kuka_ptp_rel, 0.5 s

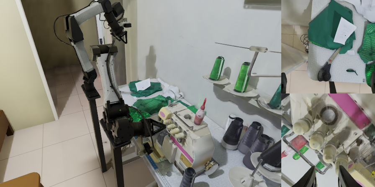R joints -98 66 8 3 -79 79, 143 -399 196, 96 -24 -16, 5 68 -73, 28. L joints 14 78 98 -84 7 11, 278 269 396, 45 -1 -89, 2 -100 2, 98. Camera -180 -806 659, 42 75 -51, 87 -49 0

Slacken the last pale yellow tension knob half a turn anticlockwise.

R: PTP_REL {A1 4.49, A2 5.52, A3 2.68, A4 2.24, A5 0.84, A6 1.31}
R: GRIP(28.8)
